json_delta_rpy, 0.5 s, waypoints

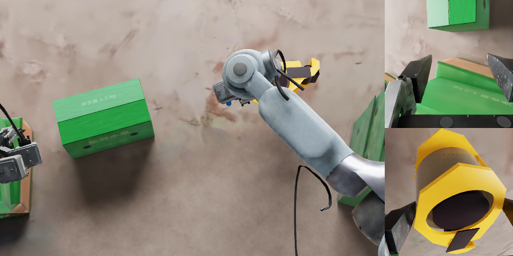R 551 -297 133, 19 -41 -89, 98 4 19, 91. L 552 285 237, 44 -29 -85, -88 4 -47, 60. Camera 114 63 1441, 29 -10 -95, -32 -95 0

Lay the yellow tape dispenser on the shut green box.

{"right": {"position": {"x": 84.9, "y": 140.8, "z": 38.7}, "rotation": {"roll": -1.9, "pitch": -3.2, "yaw": 34.3}, "grip": 0.50}, "left": {"position": {"x": 0.0, "y": -0.1, "z": 0.0}}}
